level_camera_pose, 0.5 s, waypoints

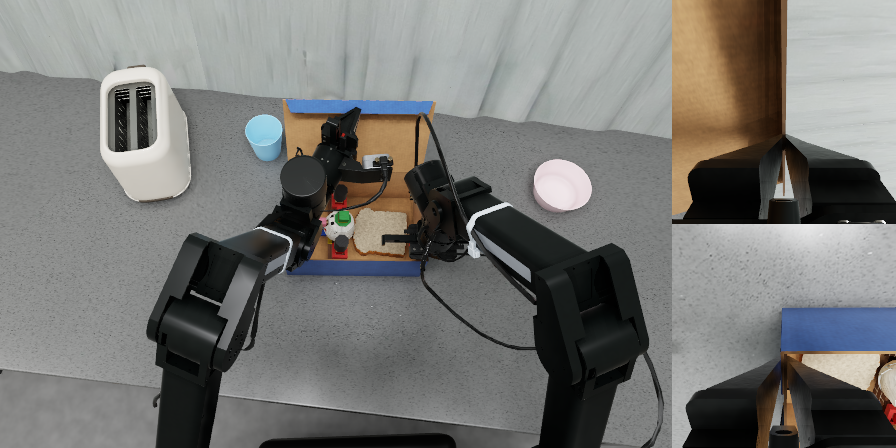R 170 862 318, 0 100 9, -100 0 1, 5. L 37 690 494, 44 -3 90, 0 -100 -3, 2. Camera 956, 1 92 40, 100 -1 0
R542715330500600509400500501005 L509673374544497590500400497002

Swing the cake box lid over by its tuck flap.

R543715330500600509400500501000 L509672367543481588500402479000
